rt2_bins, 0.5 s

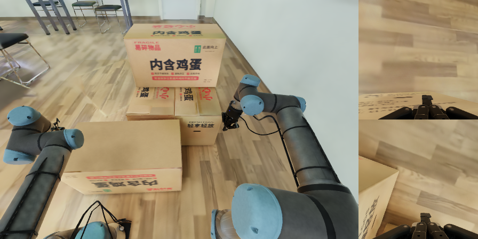R 466 -283 333, -7 15 -99, -94 -34 2, 0. L 392 601 329, 25 22 -94, 97 0 26, 0. Camera -46 -5 973, 68 -2 -73, -3 -100 0

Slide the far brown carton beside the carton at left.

0 117 126 113 136 139 118 255 128 107 128 128 128 128 255
